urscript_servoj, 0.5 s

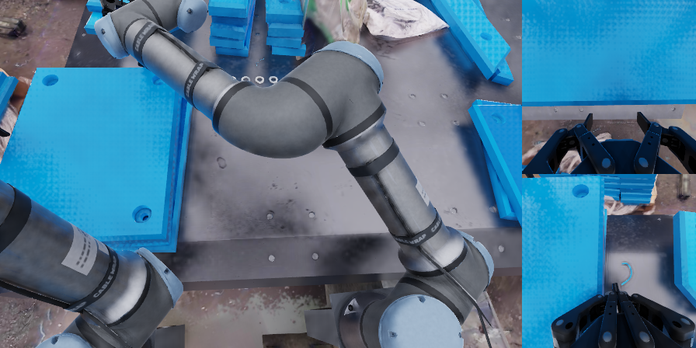R joints -51 -150 -38 -70 106 -47, 740 246 88, -3 33 -94, 100 -4 -4, 1. L joints -41 -111 -100 -73 82 141, 473 561 84, -5 -26 -96, -100 4 4, 87. Camera 61 6 753, 41 -9 -91, -10 -99 5
servoj([-0.8893, -2.6234, -0.6682, -1.2255, 1.8496, -0.8159]) # right
rq_move(254) # right
servoj([-0.7216, -1.9298, -1.7409, -1.2709, 1.4384, 2.4660]) # left
rq_move(1) # left

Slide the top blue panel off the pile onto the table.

servoj([-0.8684, -2.5909, -0.7112, -1.2423, 1.8035, -0.8029]) # right
rq_move(255) # right
servoj([-0.7384, -1.8982, -1.7858, -1.2560, 1.4345, 2.4487]) # left
